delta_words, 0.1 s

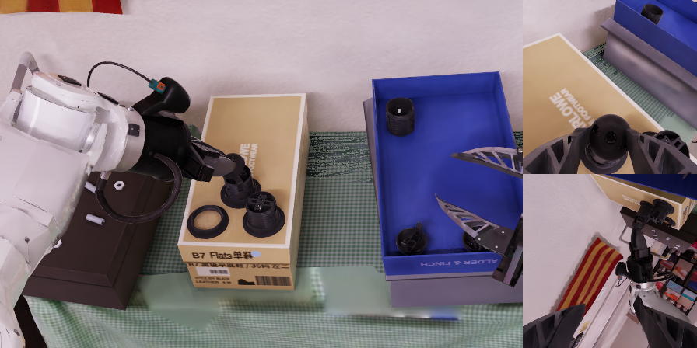R 99 649 496, -78 9 62, -51 49 -71, 48. L -158 792 655, 62 72 31, 63 -22 -75, 35. Camera 957, -11 78 62, 99 14 0

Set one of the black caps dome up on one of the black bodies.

R right 0 tipaway 0 open 1 L left 1 down 1 near 1 tipleft 1 close 11
